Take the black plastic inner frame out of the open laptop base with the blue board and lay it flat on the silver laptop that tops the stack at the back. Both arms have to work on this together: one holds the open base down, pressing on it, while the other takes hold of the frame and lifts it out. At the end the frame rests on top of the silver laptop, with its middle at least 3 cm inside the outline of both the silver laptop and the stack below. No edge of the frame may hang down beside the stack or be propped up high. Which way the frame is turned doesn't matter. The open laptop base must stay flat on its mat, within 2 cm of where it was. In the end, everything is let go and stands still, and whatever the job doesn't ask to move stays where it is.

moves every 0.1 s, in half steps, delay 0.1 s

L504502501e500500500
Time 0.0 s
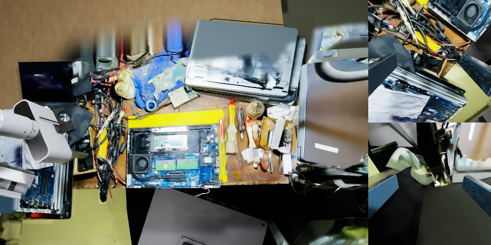C577 R584633213501600498526501596094e543558162 L389681262503600495555494416094e345646240

R504496501 L516502505503504495500e498500501
R504496501 L531510507505506490500e493500498
L545518509507508488500e489502497
L554524513508512485500e487500498
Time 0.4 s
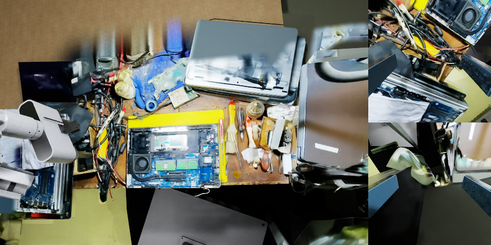C577 R584633213501600498526501596094e543558162 L394684263508600497551493414094e343647239

L564526512507514483500e484500496
L572530509509516481500e484502496
L578534508510518478500e481504493
L580536503509518476500e479504494
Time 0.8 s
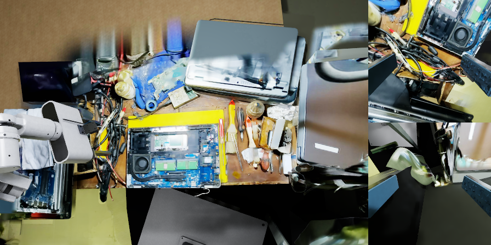C577 R584633213501600498526501596094e543558162 L407691265519598501542492409094e341647239

L583534498509518476500e479502494
L581532492509520476500e479502494
L579530486509520474500e479504492
L575528479509520474500e479504492
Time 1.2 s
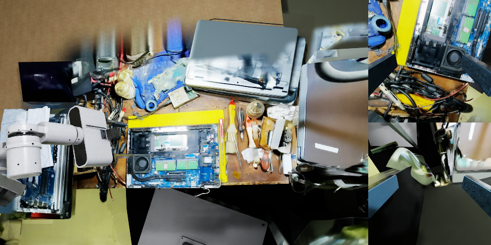C577 R584633213501600498526501596094e543558162 L425700264538592503526492404094e336648237

L572524474509518474500e479502492
L565520472507516475500e481502491
L556516470506516477500e485502492
L549510470504514480500e488502493
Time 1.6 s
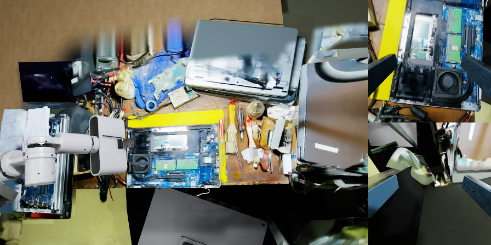C577 R584633213501600498526501596094e543558162 L437705259552585502514494401094e332649235

L542506473503512482500e488500495
L532502476504510484500e490500495
L524498482502506487500e491500497
L515496489502504493500e496500499
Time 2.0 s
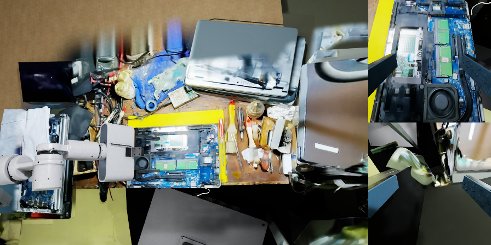C577 R584633213501600498526501596094e543558162 L445708253563578499505495400094e330649234

L508494498e500500500
L504494501
L504492501
L504492501
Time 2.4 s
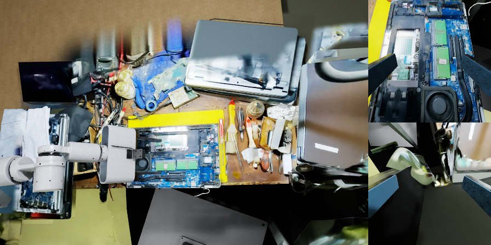C577 R584633213501600498526501596094e543558162 L445709252563578499504495400094e329649234

L506492500
L502496501
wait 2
R497500505e501502502
R492498521502496501500e504508507
R483496541506492505500e508514514
R471496557508488506500e511522522
R462496566509484508500e513528528
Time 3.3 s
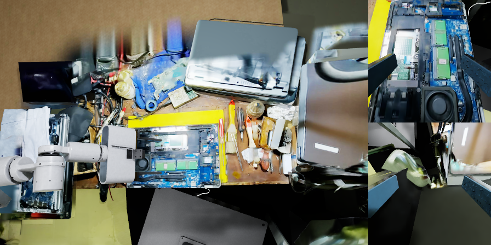C577 R580631221499600503521498598094e545561165 L445709252563578499504495400094e329649234

R449498572509478510500e516536533
R438502571507472510500e517542535
R426508565505468509500e519546536
R415518549501462510500e517550535
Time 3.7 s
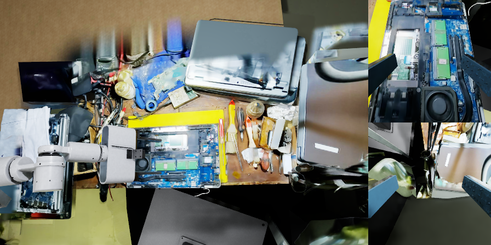C577 R569631235492599507505493600094e548568171 L445709252563578499504495400094e329649234

R407526532499458509500e519554534
R406534514494454508500e518556532
R404542494490452507500e524558530
R410550473485452507500e519556528
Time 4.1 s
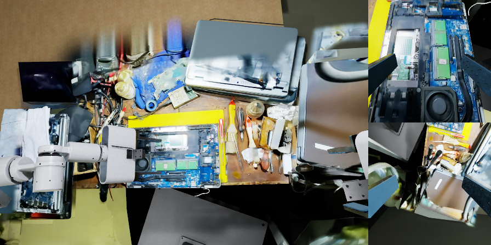C577 R550636241484599502474494596094e552579177 L445708252563578499504495400094e329649234

R421548459483454505500e518558526
R432548450483456505500e518562526
R449542449485462505500e513556521
R462536451486468502500e506538513
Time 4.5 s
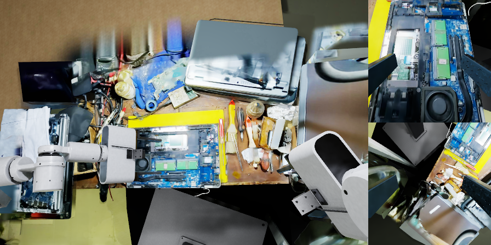C577 R533646232482597484443503582094e556589182 L445708252563578499504495400094e329649234

R475528460488476502500e499524509
R486516475492486500500e497516505
R495506491e497506503
hold
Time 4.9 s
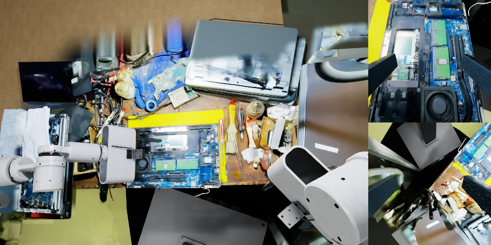C577 R529651225484595475432508573094e557594184 L445708252563578499504495400094e329649234

hold
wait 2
R497504503e504502501
R486514510503498503500e507506502
R472526519508498506500e513512502
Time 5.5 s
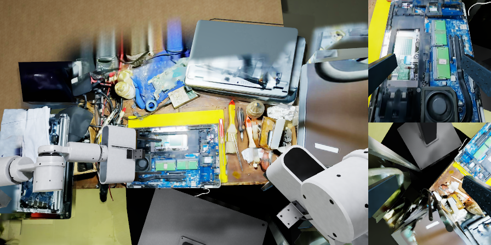C577 R528652226484596475431507572094e556595184 L445708252563578499504495400094e329649234

R460538527509496510500e516516504
R447550531510494514500e507520504
R434560531512494517500e512524505
R422566526510494520500e512526505
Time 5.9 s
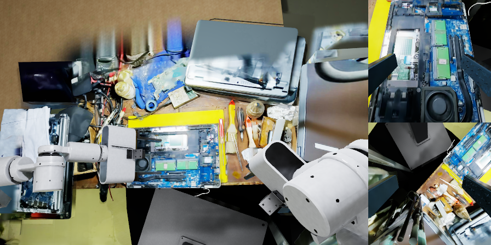C577 R516662232475595483428494569094e558599185 L445708252563578499504495400094e329649234

R415572517506496521500e507528504
R409576509505498524500e509528503
R405578498504500526500e516530504
R408578486500502527500e516530504
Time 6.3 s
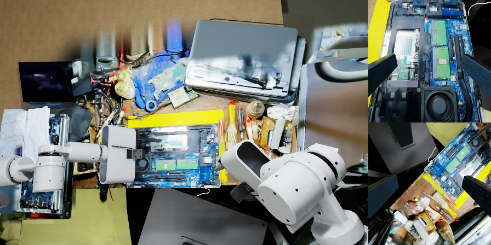C577 R497678235459590487430478568094e561605185 L445708252563578499504495400094e329649234

R414578478496506526500e511530503
R421578474493510525500e511528501
R430576469491514524500e511528501
R442572468489518520500e513526500
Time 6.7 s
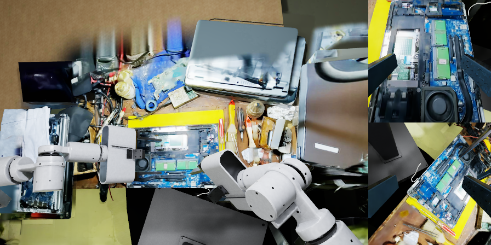C577 R482692231444582487438469572094e563610186 L445708252563578499504495400094e329649234

R455568470488520516500e511524501
R469566474488522514500e508520500
R480560477488522510500e508518500
R490552482490520507500e506516500
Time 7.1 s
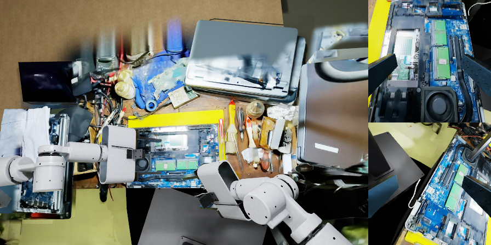C577 R474706225433573490454469583094e565615186 L445708252563578499504495400094e329649234

R496544487493516504500e504512501
R499534490494514502500e502508499
R500520494496508501500e502506499
R499506498e500504500
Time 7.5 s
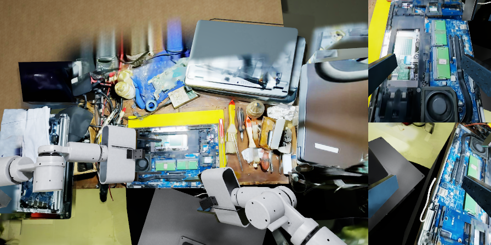C577 R473715222430571494464472589094e566617186 L445708252563578499504495400094e329649234

R500500500
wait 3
R500502500
R500504500
R500506500
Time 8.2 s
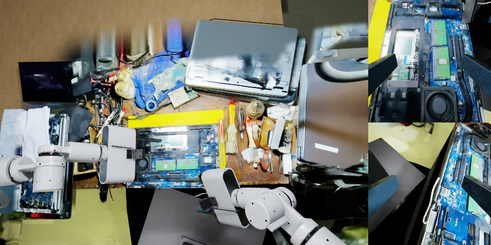C577 R473715222430571494464473589094e566617186 L445708252563578499504495400094e329649234

hold
R500504500
R500504500
R500504500
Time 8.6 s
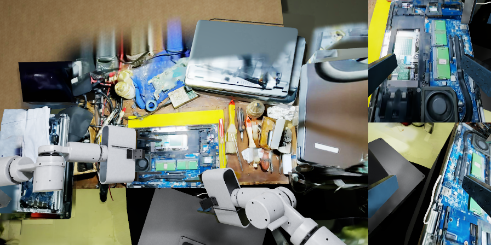C577 R473716222430571494465473590094e566618186 L445708252563578499504495400094e329649234

R500506500
R500506500e508516498
R500504500e510516497
hold
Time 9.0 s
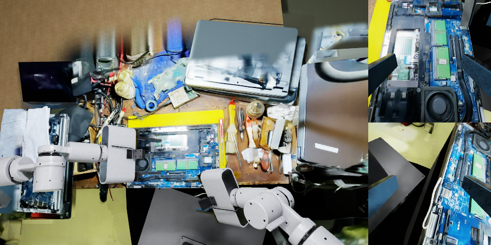C577 R472717222430571494464473589094e566620186 L445708252563578499504495400094e329649234

R502504499
R502506499
R500506500
R500506500
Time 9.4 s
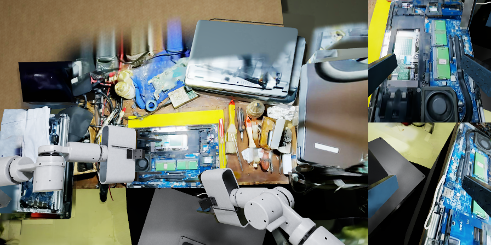C577 R472717222430571494464473589094e567621186 L445708252563578499504495400094e329649234

R500506500
R499506498
R500504500
R500504500
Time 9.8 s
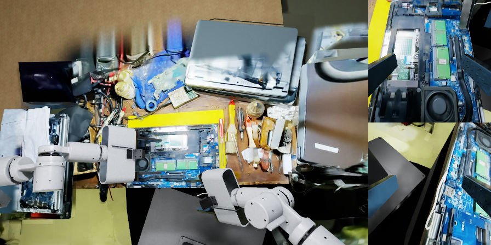C577 R472718222430571494465473590094e567622186 L445708252563578499504495400094e329649234

R500506500e508516498
R500506500e508516498
R502506499
R500506500
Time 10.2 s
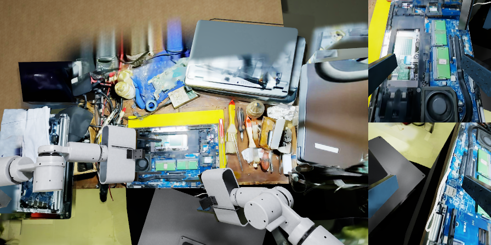C577 R472719222430571494464473589094e567624185 L445708252563578499504495400094e329649234

hold
hold
R500504500
R500506500
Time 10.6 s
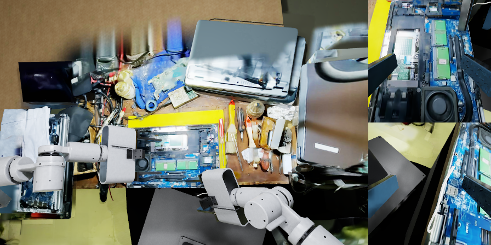C577 R472720222430571494464473589094e567625185 L445708252563578499504495400094e329649234

R500500500
R500500500
hold
hold
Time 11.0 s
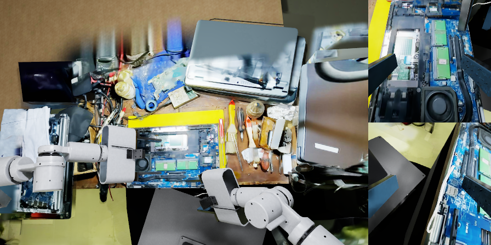C577 R472720222429571494464472589094e567625185 L445708252563578499504495400094e329649234

R500502500
R500504500
R500506500
R500504500
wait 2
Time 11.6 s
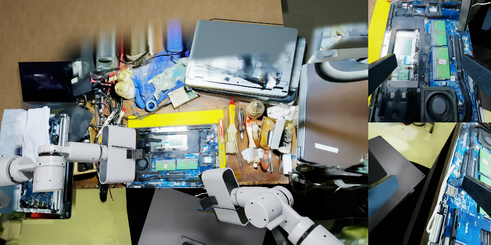C577 R472720222429570494464472589094e567625185 L445708252563578499504495400094e329650233

hold
L501514504e501506498
L500542513500502500500e505516494
L500548513e505516494
L499526504e503508497
L500504500
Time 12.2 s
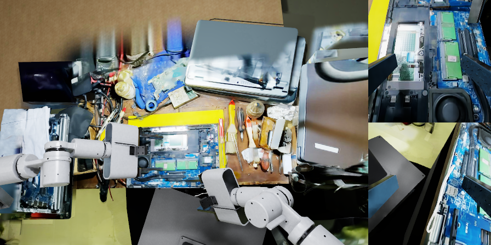C577 R472720222429570494464472589094e567625185 L445714255563578499503496400094e330651233

hold
hold
hold
L501502498499502498460
L501502498499502498460
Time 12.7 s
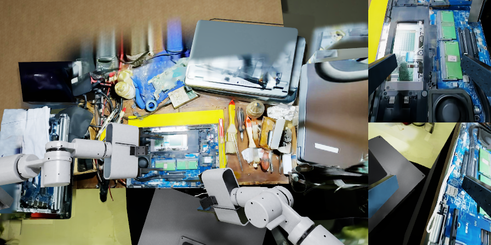C577 R472720222429570494464472589094e567625185 L446715254564577498502496400084e330653232

L501502496498500501460e506532486
L499502498498500501472e509542483
L501506496500500500485
L499506498500500500494
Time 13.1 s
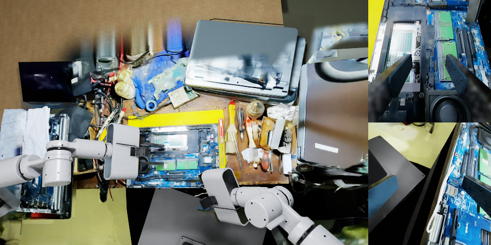C577 R472720222429570494464472589094e567625185 L446715254564577498502495400047e331657231

hold
L500502500e508530485
L500504500e511536482
L501506498
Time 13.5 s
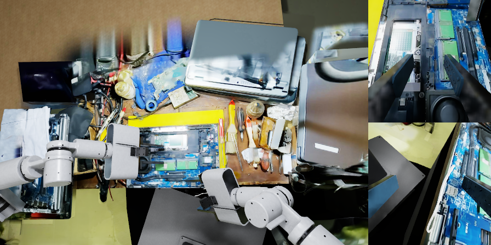C577 R472720222429570494464472589094e567625185 L446716254564577497502495400043e332660229

L501506498
hold
L500504500
L500504500e503516491
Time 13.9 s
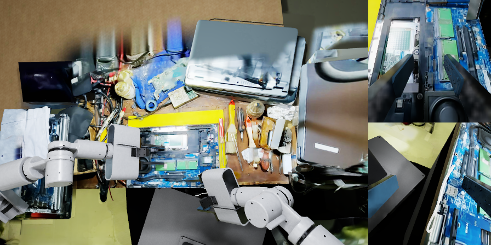C577 R472720222429570494464472589094e567625185 L446717253564577497502495400043e333662228

Le505516490
L501504498
L500504500
L500504500
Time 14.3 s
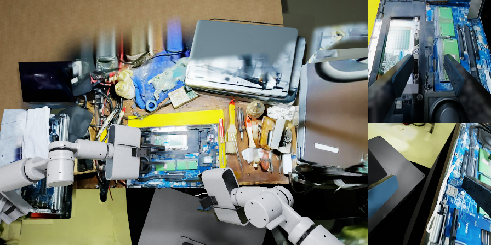C577 R472720222429570494464472589094e567625185 L446717253564577497502495400043e333664227

L500504500
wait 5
L500498500
hold
L500500500500500500460
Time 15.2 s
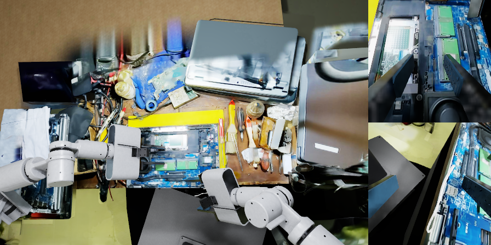C577 R472720222429570494464472589094e567625185 L446718253564577497502495400043e333664227

L500500500500500500460
L500498500500500500468
L500498500500500500479
L500500500500500500480
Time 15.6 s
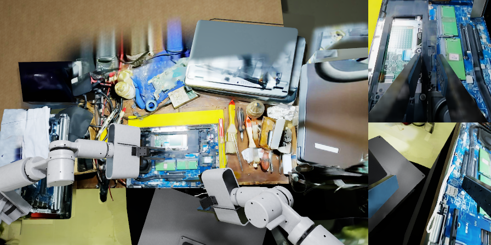C577 R472720222429570494464472589094e567625185 L446718254564577498503495400021e333664227

L499500498500500500480
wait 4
L502492501502500499490
L504486501506500500490
L505482503508500500490
